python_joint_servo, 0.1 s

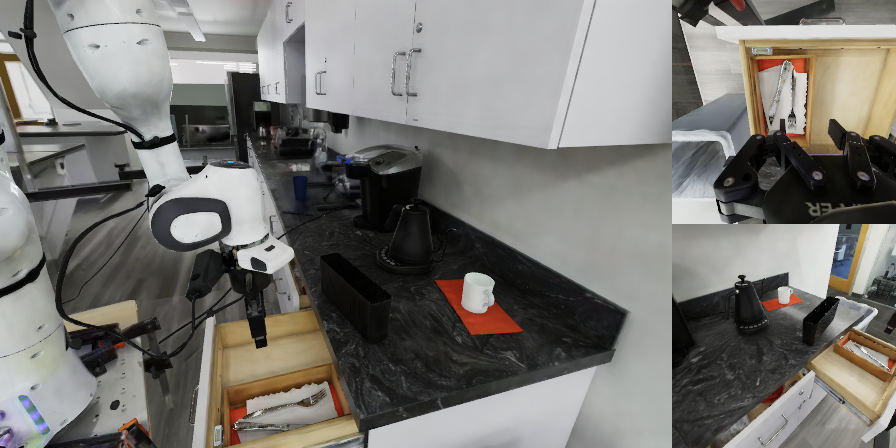R joints 16 2 -23 -168 -4 174 14, 343 -40 77, 6 -3 -100, 29 96 -1, 59. Camera 180 -568 525, 51 78 -37, 84 -54 1
arm.servo_j([0.286, 0.037, -0.400, -2.931, -0.062, 3.042, 0.240])
arm.gripper.move(0.059)

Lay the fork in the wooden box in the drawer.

arm.servo_j([0.287, 0.022, -0.403, -2.934, -0.060, 3.033, 0.238])
arm.gripper.move(0.060)
